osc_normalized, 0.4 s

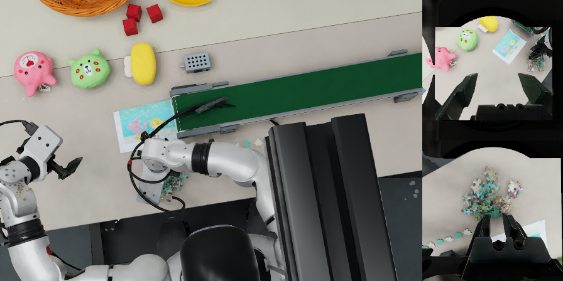R 236 100 18, -4 5 -100, 40 91 3, 20. L 300 279 155, 40 -49 -77, -77 -64 1, 76. Camera 89 7 1240, 15 -3 -99, -18 -98 0

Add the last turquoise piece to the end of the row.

[0.002, 0.001, -0.002, 0.000, 0.000, 0.000, 0.73, 0.000, 0.000, 0.000, 0.000, 0.000, 0.000, -0.85]
